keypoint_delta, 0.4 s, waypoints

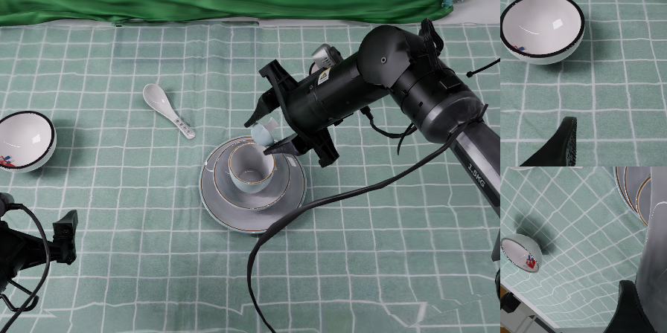R 20 571 324, -60 80 5, 56 46 -69, 38. L -289 610 215, 2 66 75, 100 0 -3, 98. Camera 761, 0 90 43, 100 0 0

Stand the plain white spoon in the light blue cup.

R485509492500499446451458493 L500499501505502498496503499
